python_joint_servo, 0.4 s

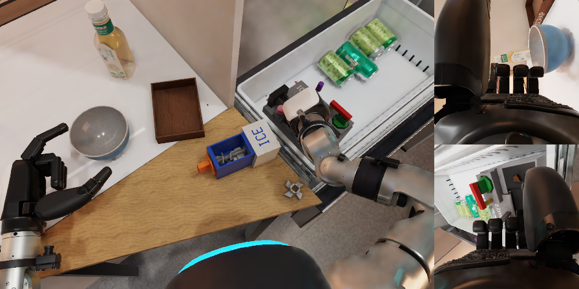R joints -50 -71 68 -15 -42 43 38, 339 -276 -33, 0 -4 -100, 100 6 0, 36, tips -65 73 187, -70 128 192, -56 85 122, -74 95 117, -93 101 109. L joints 16 45 28 -19 -40 5 -17, 322 198 163, 53 -83 17, -83 -55 -13, 97, tips -25 -37 201, -26 -152 207, -29 -83 134, -49 -88 131, -70 -93 128. Camera 72 19 630, 40 -10 -91, -25 -97 0
right.servo_j([-0.869, -1.235, 1.188, -0.254, -0.728, 0.756, 0.664])
right.gripper.move(0.036)
right.move_thumb(-0.065, 0.073, 0.187)
right.move_index(-0.070, 0.128, 0.192)
right.move_middle(-0.056, 0.085, 0.122)
right.move_ring(-0.074, 0.095, 0.117)
right.move_little(-0.093, 0.101, 0.109)
left.servo_j([0.271, 0.785, 0.496, -0.339, -0.700, 0.083, -0.295])
left.gripper.move(0.097)
left.move_thumb(-0.025, -0.037, 0.201)
left.move_index(-0.026, -0.152, 0.207)
left.move_middle(-0.029, -0.083, 0.134)
left.move_ring(-0.049, -0.088, 0.131)
left.move_little(-0.070, -0.093, 0.128)

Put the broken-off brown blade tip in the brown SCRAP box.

right.servo_j([-0.846, -1.193, 1.173, -0.185, -0.701, 0.834, 0.680])
right.gripper.move(0.033)
